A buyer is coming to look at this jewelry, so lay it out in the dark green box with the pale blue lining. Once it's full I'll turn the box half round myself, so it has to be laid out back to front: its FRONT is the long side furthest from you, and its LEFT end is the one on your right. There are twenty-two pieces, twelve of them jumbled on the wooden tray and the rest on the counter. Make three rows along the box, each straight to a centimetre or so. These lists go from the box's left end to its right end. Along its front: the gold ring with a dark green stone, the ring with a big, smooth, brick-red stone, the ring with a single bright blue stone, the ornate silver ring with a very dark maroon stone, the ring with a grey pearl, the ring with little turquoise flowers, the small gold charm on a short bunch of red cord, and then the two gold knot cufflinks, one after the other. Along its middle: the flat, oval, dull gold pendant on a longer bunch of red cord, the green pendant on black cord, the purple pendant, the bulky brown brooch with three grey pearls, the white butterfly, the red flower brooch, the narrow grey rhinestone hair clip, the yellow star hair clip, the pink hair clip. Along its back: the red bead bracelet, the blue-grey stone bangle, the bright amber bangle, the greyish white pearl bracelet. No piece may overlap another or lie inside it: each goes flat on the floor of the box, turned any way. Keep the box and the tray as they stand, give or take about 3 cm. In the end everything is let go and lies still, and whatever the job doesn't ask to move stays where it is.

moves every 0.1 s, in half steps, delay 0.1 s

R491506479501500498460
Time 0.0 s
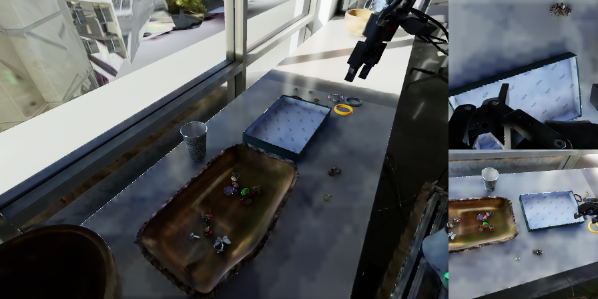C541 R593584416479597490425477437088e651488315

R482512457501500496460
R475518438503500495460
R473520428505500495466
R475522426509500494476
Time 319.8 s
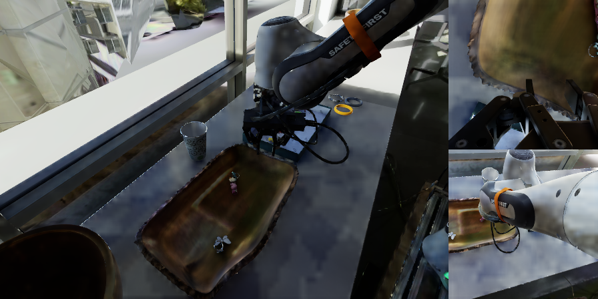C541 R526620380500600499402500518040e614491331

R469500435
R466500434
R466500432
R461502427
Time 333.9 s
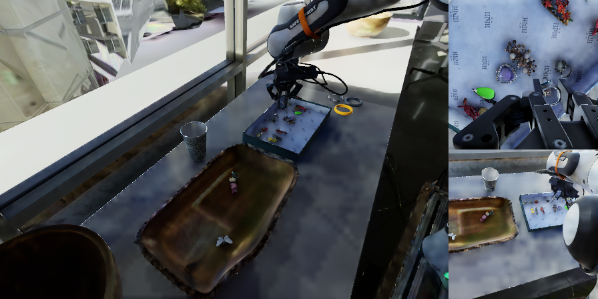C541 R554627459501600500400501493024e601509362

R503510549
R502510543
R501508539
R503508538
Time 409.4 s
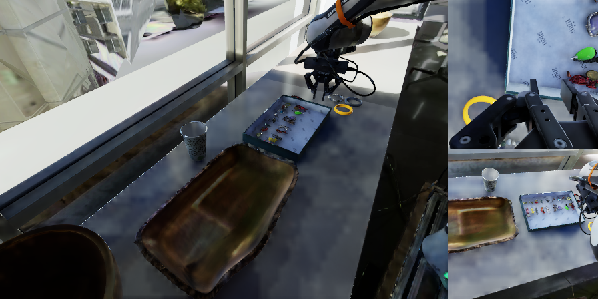C541 R592624465503600500413502549031e613503361

R564512537501492506500
R567516540501492506500
R556516538501494506500
R548520538501494506500
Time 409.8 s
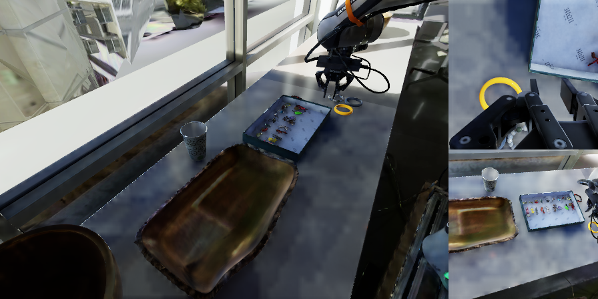C541 R604624468503600499412503547031e615504363

R538522539501494506500
R530522540502494508500
R517518539504496507500
R513518540503496505500
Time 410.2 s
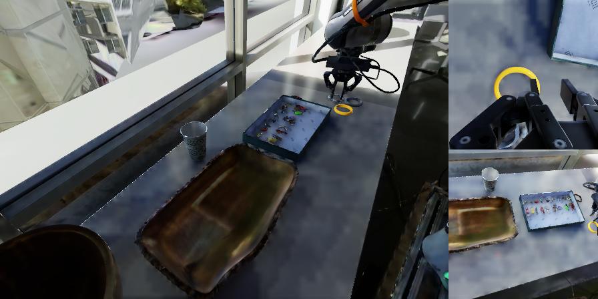C541 R612626469502600498411503546031e617504365

R511518540503496505500
R509520541503496505500
R509522541503496505500
R509522539503496505500
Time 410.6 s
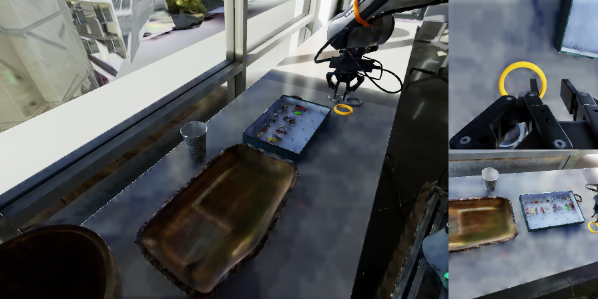C541 R614627470502600498411503545031e618505366

R509520539505496505500
R509520539505496505500
R505516538506498507500
R500514537506498507500
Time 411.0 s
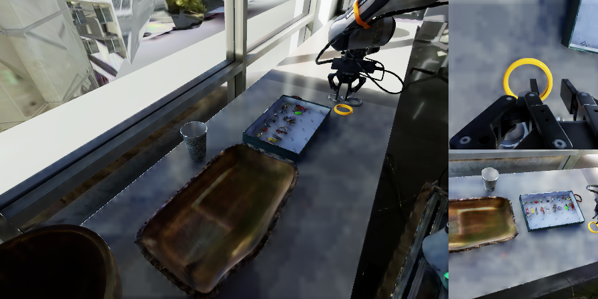C541 R617629471503600497411504545031e618506367

R496512536506498507500
R494512536505496505500
R492510537505496505500
R494512534505496505500
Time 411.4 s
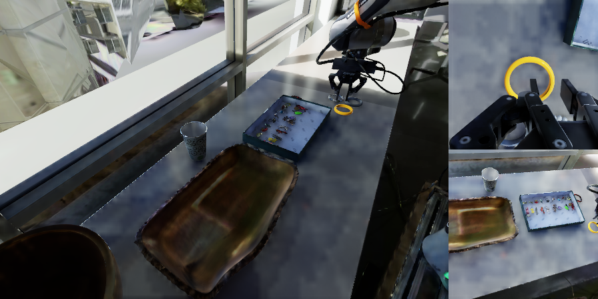C541 R617629471502600498411503545031e618506368

R495512530505498505500
R497510521
R496506511
R497500505
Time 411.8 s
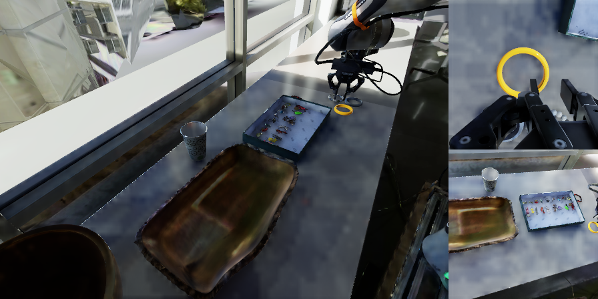C541 R617631476500600500410500544031e617508370

R496496499
R497494497
R499496494
R501496494
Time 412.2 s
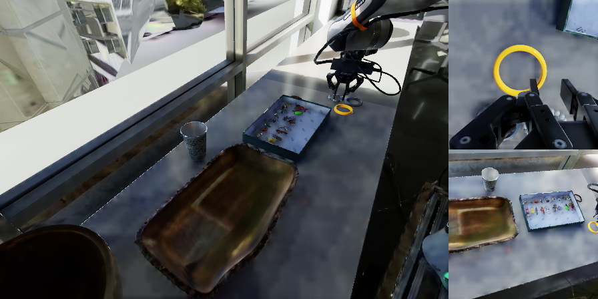C541 R616630476500600500410500544031e617509370

R501496494
R501496494
R501496494
R501496494
R501496494
R501498494
R501498494
R501500494
R501500494
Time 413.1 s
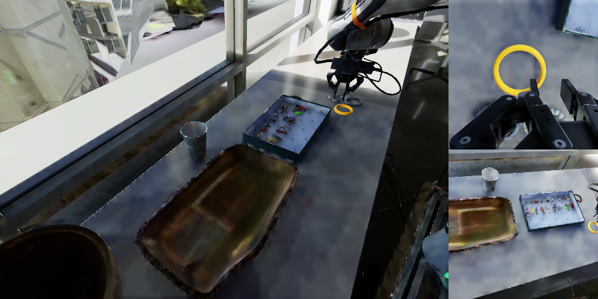C541 R616630476500600500410500544031e618508370

R501500496
hold
hold
hold
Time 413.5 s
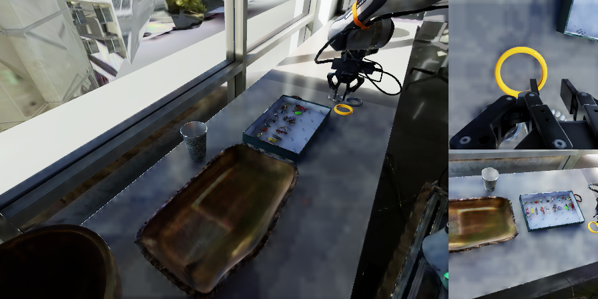C541 R616630475500600500410500544031e618508370

R500520500
R500536502500504500500
R499538502
R500544508
R501546512501504498500
R501546514
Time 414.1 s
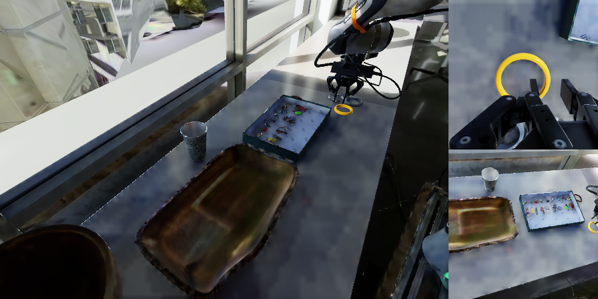C541 R616634474499600499411500545031e617509371

R501544514
R499540515
R499536515
R499530515
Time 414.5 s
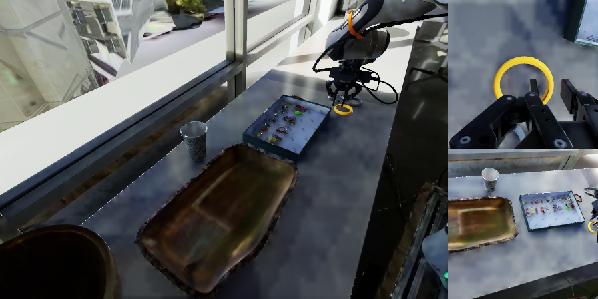C541 R616638474500600499411500545031e616511372

R501526514
R501524514
R501524514
R501522512
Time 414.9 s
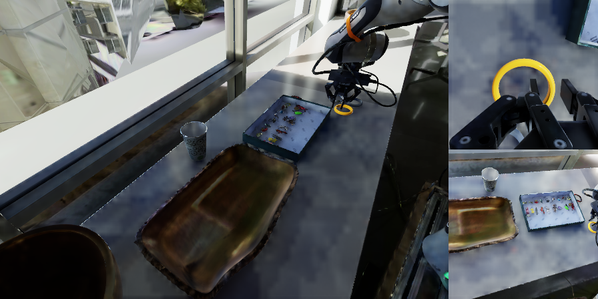C541 R616640474500600499411500546031e616512373

R501520512
R501518512
R501516512
R501514512
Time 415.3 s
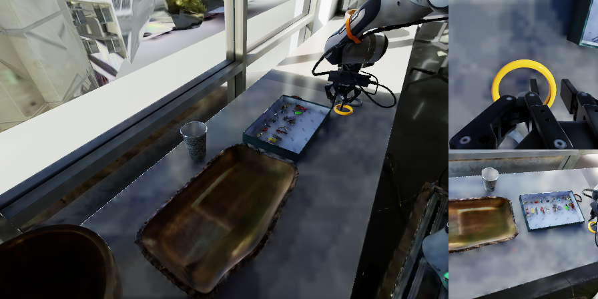C541 R616641474500600499411500546031e616512373

R500512510
R500508510
R500504508
R498500509
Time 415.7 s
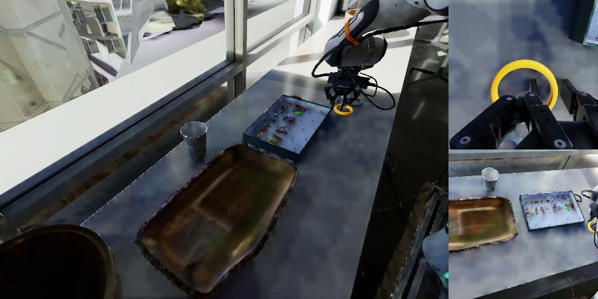C541 R617643474500600500411500546031e616513374

R497498507
R499498504
hold
hold
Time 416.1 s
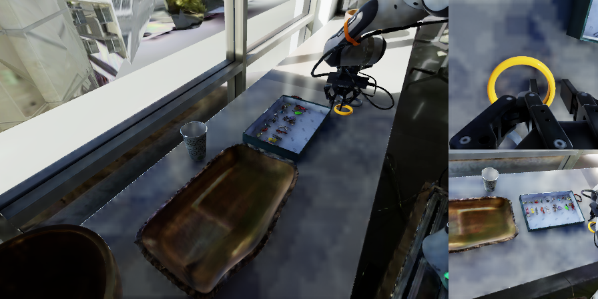C541 R616643475500600501411500546031e615514375

hold
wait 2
R500498498498502500469
R500498498498502500469
R500498498498502500472
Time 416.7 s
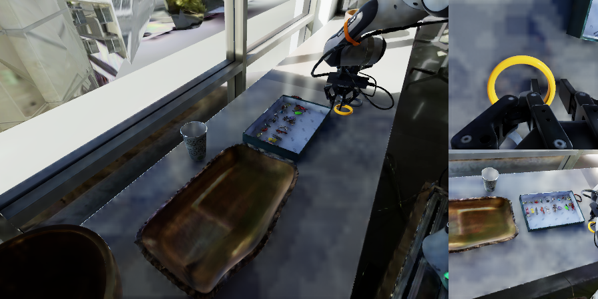C541 R616643476500600501411500546018e615514375

R499500496498500500483
R499500496498500500490
R500500498498500500490
R500500498498500500490
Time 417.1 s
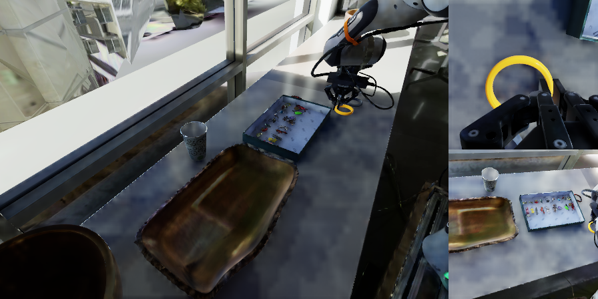C541 R616643475500600500411500546010e615514375

hold
hold
hold
hold
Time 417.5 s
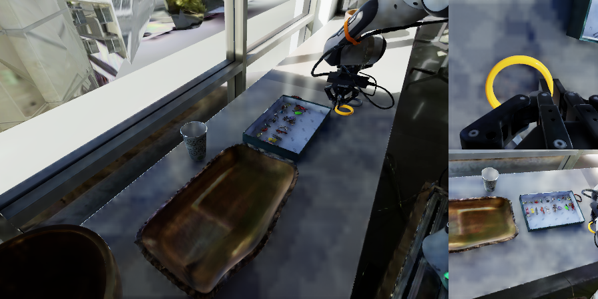C541 R616643475500600499411500546010e616513375

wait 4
R500476500
R500452500
R501430498
R505414495
R505406487
R504404481501496496490
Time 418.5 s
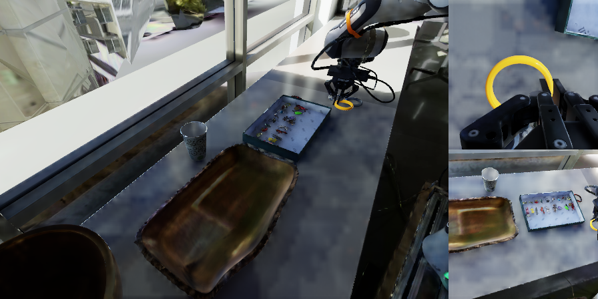C541 R615636477498600499411498546010e617512373

R488418466501492494490
R473432453501488494490
R461452439501488494490
R457464430501486494490
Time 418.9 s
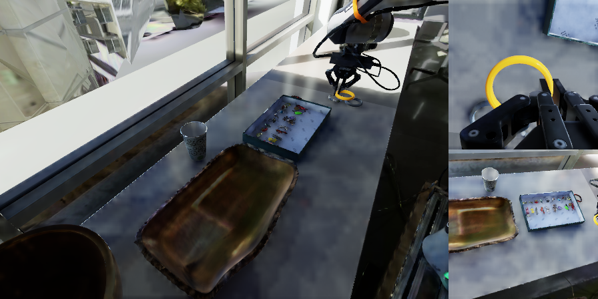C541 R611624475497600500409497542010e618506367

R456474424501486494490
R457476422501486494490
R451480419501486494490
R446482416503484495490
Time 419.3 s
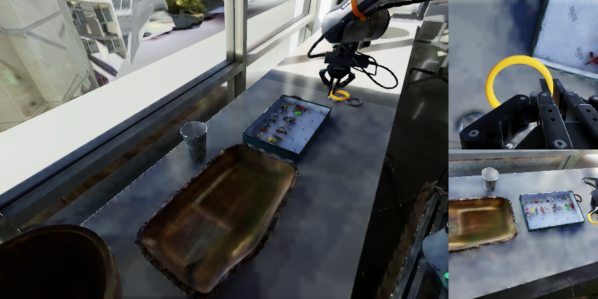C541 R603622469498600499407498536010e617503363

R439484414503482495490
R457486430505486497490
R456488432505486497490
R453492431507486496490
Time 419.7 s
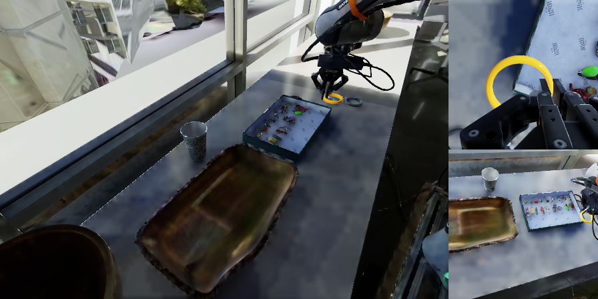C541 R592620458498600497404499527010e617499357

R444494427507484496490
R457496438507486496490
R455498437508486498490
R452500435508484498490
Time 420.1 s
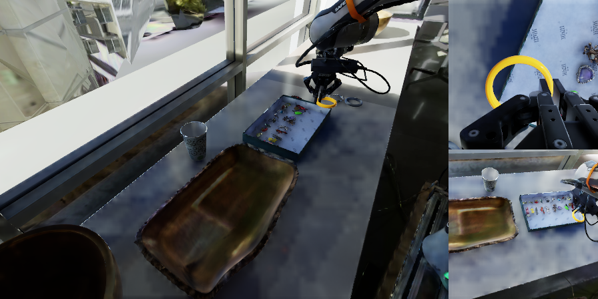C541 R583620451499600497402500519010e617497353

R445502429508482498490
R457500440508486498490
R455504439508486498490
R455508437508486498490
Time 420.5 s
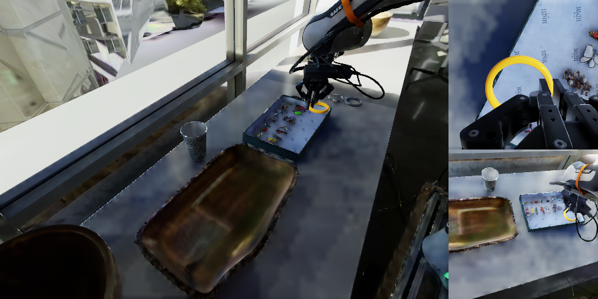C541 R575621444499600496401499512010e616496350

R450512434508484498490
R460510443508486498490
R466510448508488498490
R474510457508490498490
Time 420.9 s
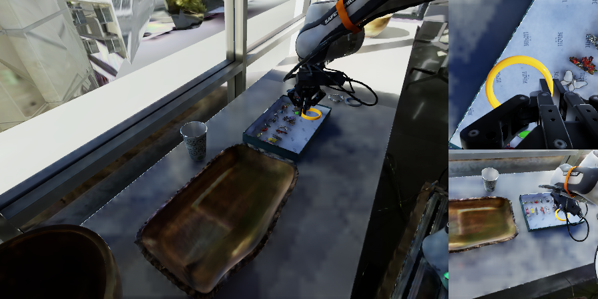C541 R566624436499600496400499505010e615496348

R479510462508490498490
R489508470508492498490
R492510475510494498490
R497512478510494498490
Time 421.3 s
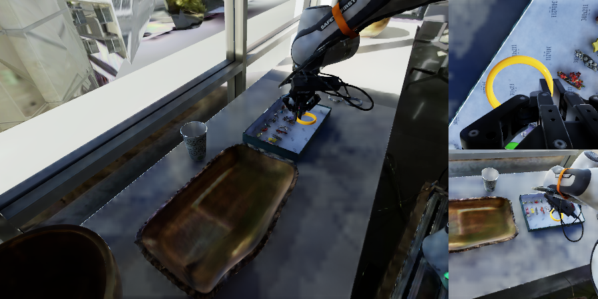C541 R562626432499600496400499501010e614496348

R497514480508494498490
R495514481508494498490
R496514482508494498490
R494516483508494498490
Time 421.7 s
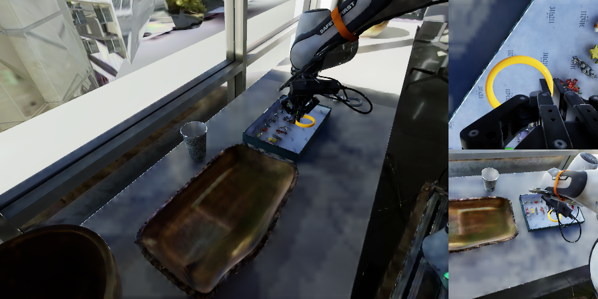C541 R561627430499600496400499499010e613496347

R494518485508494498490
R497514488508494498490
R500512492508496498490
R503508493508496498490
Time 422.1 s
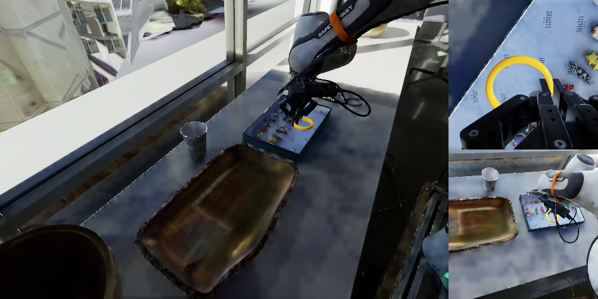C541 R559628429499600497400499498010e613496347

R505506495508498498490
R505504495508498498490
R505504495508498498490
R504504493506498499490
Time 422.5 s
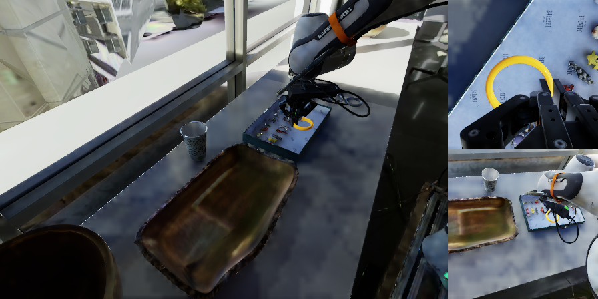C541 R559629429500600498400500497010e612496347

R506500492
R507496496
R506492499
R504490499
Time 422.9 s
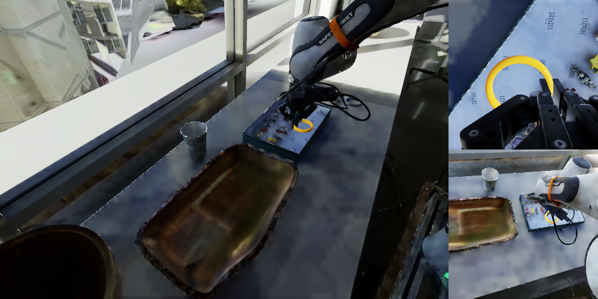C541 R559630428500600500400500496010e612496347

R502492500
hold
hold
hold
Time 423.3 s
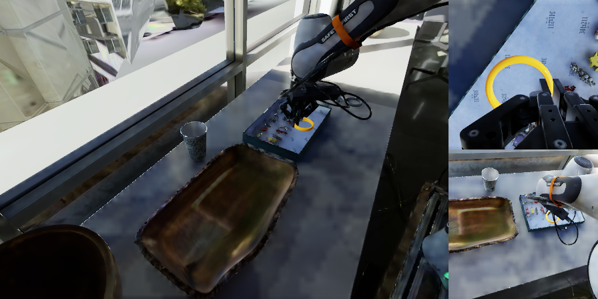C541 R560629428500600500400500496010e613496346

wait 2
R498520500
R496538501
R496538501
R493546504
R489546507
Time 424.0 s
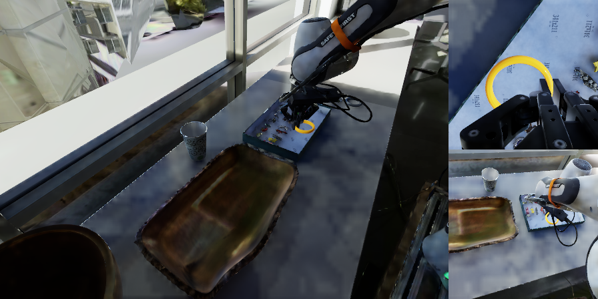C541 R561632427501600500400501496010e612496347

R487544507
R485540507
R487538505
R487534505
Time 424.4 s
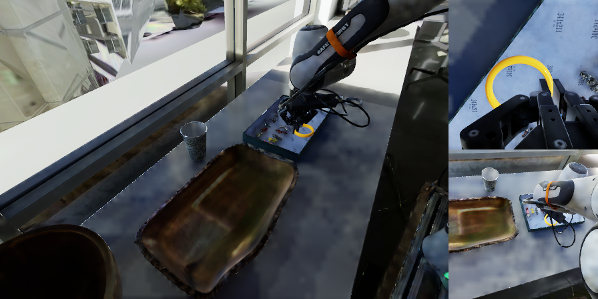C541 R561636428502600500400502496010e610498349

R487530505
R484528504
R484526504
R486524503
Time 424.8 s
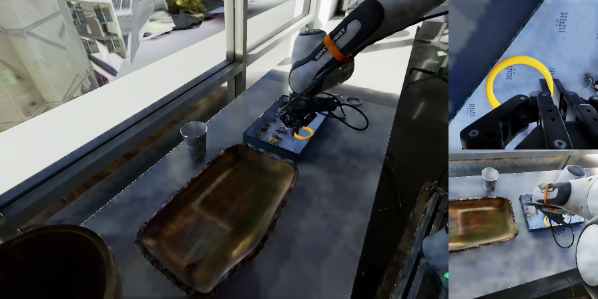C541 R561639428502600501400502496010e608499350

R488522501
R488518501
R488516501
R488514501
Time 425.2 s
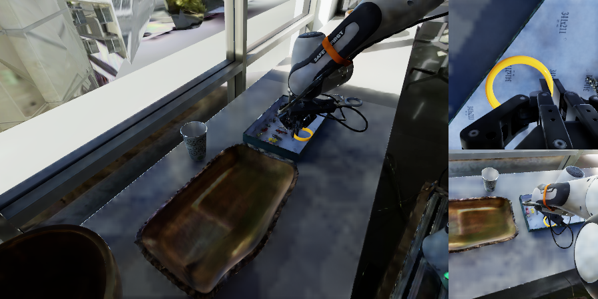C541 R561640427502600501400502496010e608499350

R488514501
R490512502
R493508506
R497504507
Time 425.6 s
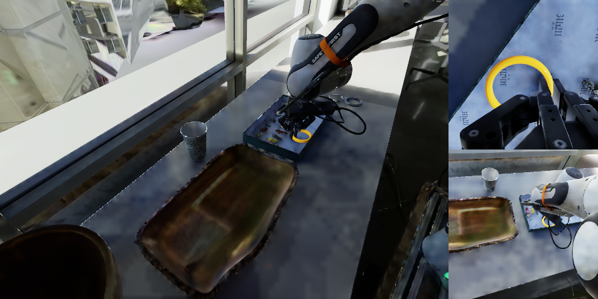C541 R559642427500600500400500496010e607500351

R500500508
R499496506
R499498506
R497498503
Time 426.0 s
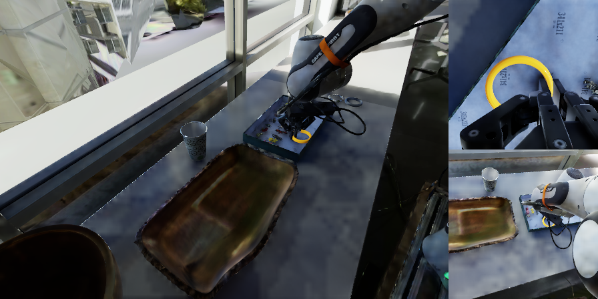C541 R560642427500600500400500496010e607500351

R496498501
hold
hold
hold
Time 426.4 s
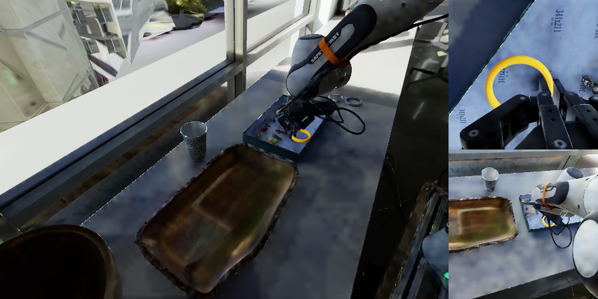C541 R559642428500600500400500496010e607500352

hold
R501500498500500498514
R501500498500500498509
R501500498500500498509
hold
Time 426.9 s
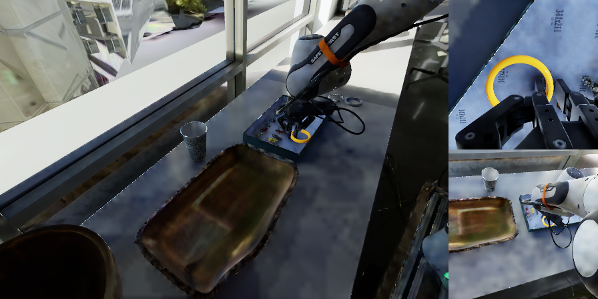C541 R559642428500600500400500496019e607500352

hold
hold
hold
hold
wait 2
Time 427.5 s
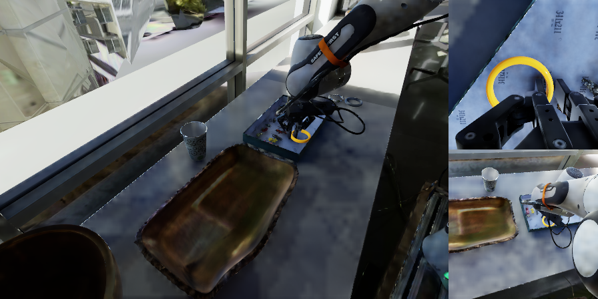C541 R559642428500600500400500496019e607500352

hold
hold
R502474501
R504450501
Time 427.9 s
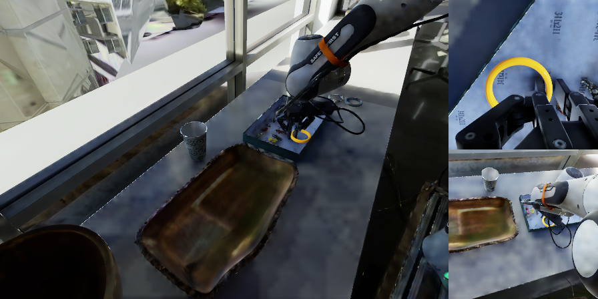C541 R559642427500600500400500496019e607500351

R510432510
R518420516
R533428529500508502500
R544440541500512502500
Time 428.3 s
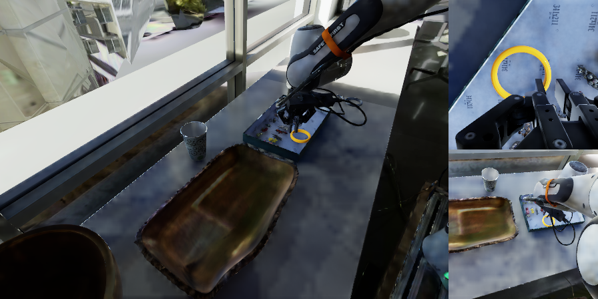C541 R560635430501600500400501496019e609498350

R552458549500516502509
R556470555499516502509
R554478557499518502507
R552482558499518502500
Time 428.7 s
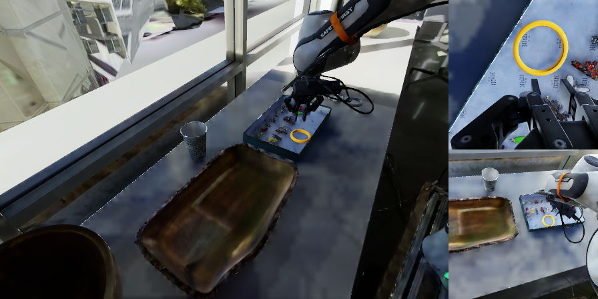C541 R568628439501600500400501505028e613497350

R552486564499520502500
R551492570499520504500
R552496576499522504500
R539500563497518505500
